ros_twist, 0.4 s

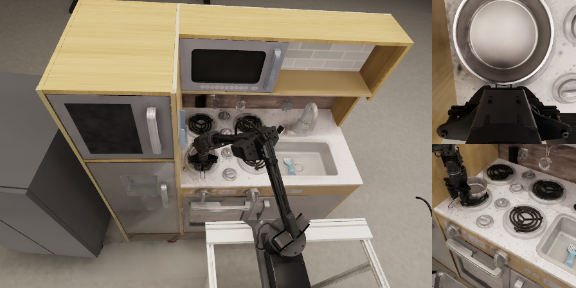R 301 196 112, -1 0 -100, -1 -100 0, 31. Camera -194 257 940, 58 -11 -81, -9 -99 8

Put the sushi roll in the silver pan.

twist: {linear: {x: 0.012, y: -0.025, z: 0.072}, angular: {x: 0.01, y: 0.00, z: -0.05}}
gripper: {position: 0.040}
